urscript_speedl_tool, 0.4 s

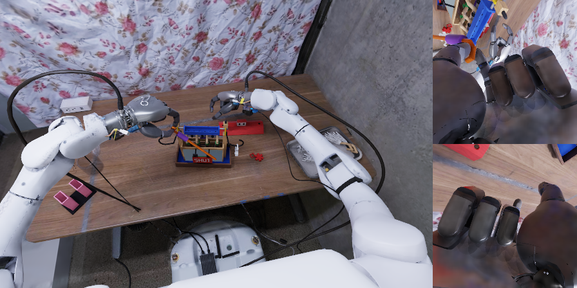R -11 717 652, -52 83 -19, 15 -13 -98, 36, tips -47 -133 237, -47 -180 242, -20 -140 138, -1 -141 133, 16 -150 128. L -137 551 436, 22 95 23, 33 -29 90, 5, tips -78 154 209, -78 172 214, -43 153 124, -25 150 119, -9 162 112. Camera 878, 0 83 57, 100 0 0

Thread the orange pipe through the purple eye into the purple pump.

speedl(in_tool([0.000, 0.000, 0.001, 0.00, 0.00, 0.00]), a=5) # right
rq_move(160) # right
set_thumb([0.000, 0.000, 0.000]) # right
set_index([0.000, 0.000, 0.000]) # right
set_middle([0.000, 0.000, 0.000]) # right
set_ring([0.000, 0.000, 0.000]) # right
set_little([0.000, 0.000, 0.000]) # right
speedl(in_tool([-0.017, -0.002, 0.000, -0.02, 0.06, 0.12]), a=5) # left
rq_move(255) # left
set_thumb([0.000, 0.000, 0.000]) # left
set_index([0.000, 0.000, 0.000]) # left
set_middle([0.000, 0.000, 0.000]) # left
set_ring([0.000, 0.000, 0.000]) # left
set_little([0.000, 0.000, 0.000]) # left
